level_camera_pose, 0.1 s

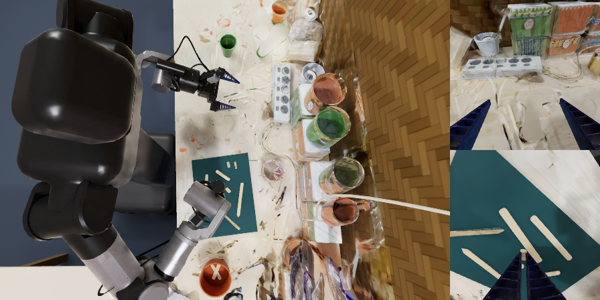R -35 1061 22, 0 100 1, -72 0 69, 9. L 41 1018 416, 94 30 -16, -16 -3 -99, 103. Camera 1102, 0 98 19, 100 0 0
R491765256500600501428500569009 L510754354594530484484497401103

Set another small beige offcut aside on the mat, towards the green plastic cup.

R491765255500600500428500569000
